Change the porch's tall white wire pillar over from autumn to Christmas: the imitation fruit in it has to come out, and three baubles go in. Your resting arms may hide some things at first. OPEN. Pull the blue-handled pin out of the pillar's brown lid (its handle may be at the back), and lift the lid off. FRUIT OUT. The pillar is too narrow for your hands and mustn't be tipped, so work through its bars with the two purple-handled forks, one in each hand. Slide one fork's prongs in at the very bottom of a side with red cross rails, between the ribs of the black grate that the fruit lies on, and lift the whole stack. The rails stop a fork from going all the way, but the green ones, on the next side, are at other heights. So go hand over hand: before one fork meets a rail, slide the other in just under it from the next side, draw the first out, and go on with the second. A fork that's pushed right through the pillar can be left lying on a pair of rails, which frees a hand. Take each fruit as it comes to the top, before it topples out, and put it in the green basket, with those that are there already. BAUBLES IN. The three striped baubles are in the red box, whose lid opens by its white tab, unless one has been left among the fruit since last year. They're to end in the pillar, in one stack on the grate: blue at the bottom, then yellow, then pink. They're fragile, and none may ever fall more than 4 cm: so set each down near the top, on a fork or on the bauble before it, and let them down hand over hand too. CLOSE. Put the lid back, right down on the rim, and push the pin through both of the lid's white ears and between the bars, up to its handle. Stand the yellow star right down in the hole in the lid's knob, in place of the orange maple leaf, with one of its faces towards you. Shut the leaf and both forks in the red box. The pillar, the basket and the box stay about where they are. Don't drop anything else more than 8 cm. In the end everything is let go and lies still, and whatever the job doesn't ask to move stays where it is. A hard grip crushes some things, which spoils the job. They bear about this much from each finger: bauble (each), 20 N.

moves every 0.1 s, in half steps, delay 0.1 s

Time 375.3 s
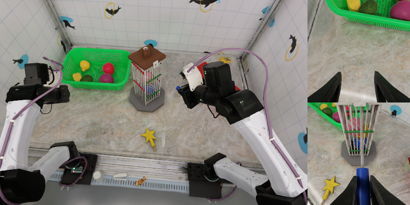C559 R530634341453565560578498563015 L407659354492581558599501512040

R508522476499498503500
R508526476
R511528476
R507524481
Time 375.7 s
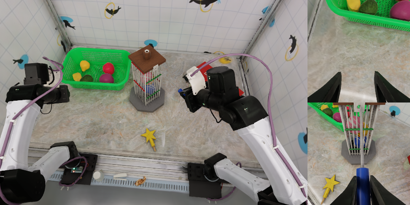C559 R531634338453563561578498563015 L407659354492581558599501512040

R505524485
R504528488
R503528489
R503528489496498500500
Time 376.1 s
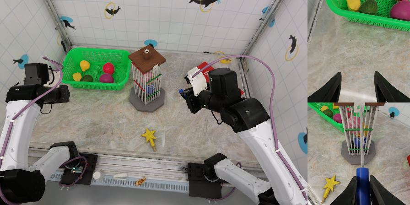C559 R532634337452562562578498562015 L407659354492581558599501512040

R503526489
R502518492
R500504496
hold
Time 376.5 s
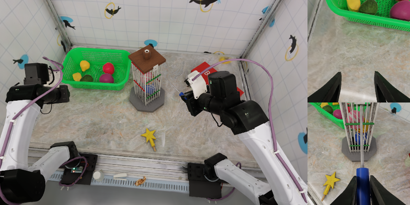C559 R532637336452564561578499563015 L407659354492581558599501512040

hold
hold
hold
hold
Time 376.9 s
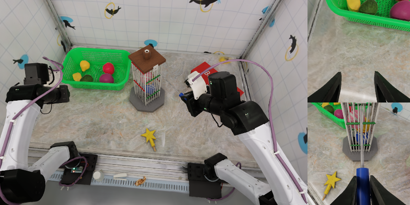C559 R532637336452564560578499563015 L407659354492581558599501512040

hold
R497496507
R496492509
R494490513
R492490514499500498500
R491484515
R490480518
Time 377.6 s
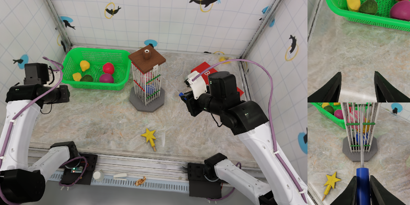C559 R532637336452564560578499563015 L407659354492581558599501512040

R492478514
R495478510
R495478508
R497476507
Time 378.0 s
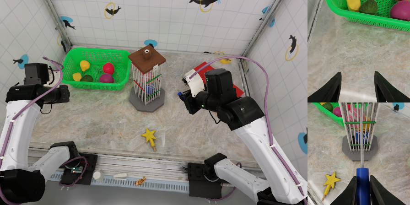C559 R531638338453566558577500563015 L407659354492581558599501512040

R497476507
R497476507
R499482506
R500492504
